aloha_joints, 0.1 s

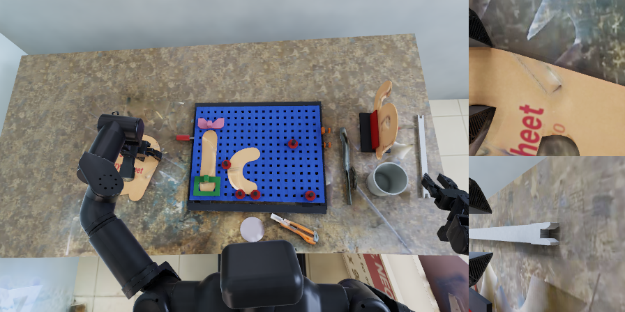R joints 75 -67 -59 -99 103 -23 -6, 366 -640 57, 71 -7 -70, 10 100 0, 43. L joints 74 140 39 -52 -66 -63 11, 476 453 5, 1 0 -100, 9 100 0, 65. Camera 145 -14 1127, 28 9 -95, 1 -100 -9
[1.294, 2.442, 0.681, -0.902, -1.148, -1.092, 0.192, 0.63, 1.312, -1.163, -1.024, -1.727, 1.796, -0.407, -0.105, 0.42]

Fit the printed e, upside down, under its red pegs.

[1.276, 2.435, 0.680, -0.917, -1.148, -1.103, 0.186, 0.48, 1.312, -1.163, -1.024, -1.727, 1.796, -0.407, -0.105, 0.41]
